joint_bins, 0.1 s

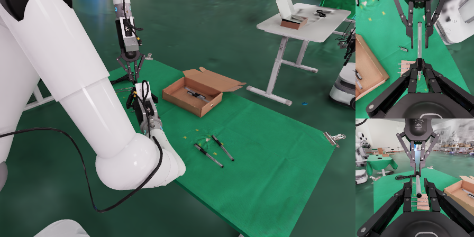R joints 37 -58 -43 50 -13 -67 -58, 343 23 171, 49 87 0, 87 -49 0, 28. L joints -128 69 96 -60 67 84 -10, 366 66 177, -18 -29 -94, -87 50 1, 10. Camera -136 -627 663, 58 52 -63, 67 -74 0

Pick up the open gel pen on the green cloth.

128 128 128 129 128 129 128 69 128 128 128 128 128 128 128 0
